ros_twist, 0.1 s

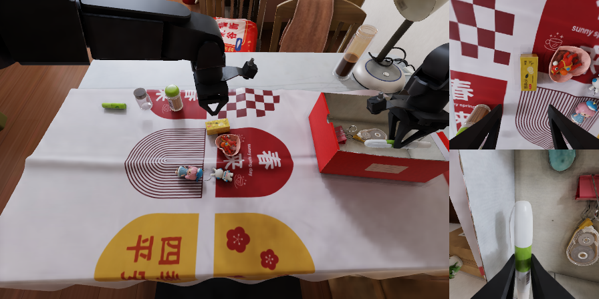R 460 -373 114, -35 1 -94, 94 -6 -35, 17. L 571 55 112, 2 -1 -100, -98 -21 -2, 54. Base. Camera 217 23 500, 49 0 -87, 1 -100 1

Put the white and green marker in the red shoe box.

right_twist: {linear: {x: -0.040, y: -0.013, z: -0.210}, angular: {x: -0.01, y: 0.12, z: -0.03}}
right_gripper: {position: 0.010}
left_twist: {linear: {x: 0.002, y: 0.016, z: -0.134}, angular: {x: 0.11, y: -0.01, z: -0.02}}
left_gripper: {position: 0.054}
cmd_vel: {linear: {x: 0.000, y: 0.000}, angular: {z: 0.00}}
